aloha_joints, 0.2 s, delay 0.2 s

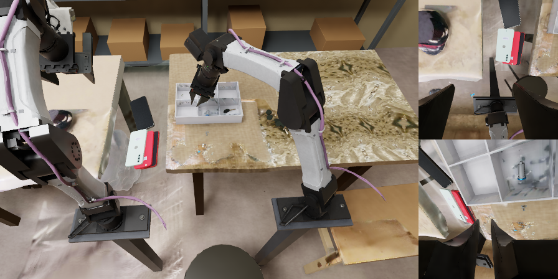R joints 40 123 112 -57 0 60, 355 40 115, 28 24 -93, -30 -90 -32, 16. L joints 11 86 111 -87 4 9, 278 349 304, 47 2 -88, 2 -100 -1, 87. Camera -240 40 777, 55 -4 -83, -6 -100 1
[0.196, 1.501, 1.929, -1.514, 0.075, 0.161, 1.00, 0.696, 2.149, 1.958, -1.000, -0.007, 1.054, 0.19]

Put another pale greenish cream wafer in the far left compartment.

[0.196, 1.501, 1.929, -1.514, 0.075, 0.161, 1.00, 0.756, 2.005, 1.742, -1.090, 0.016, 1.159, 0.20]
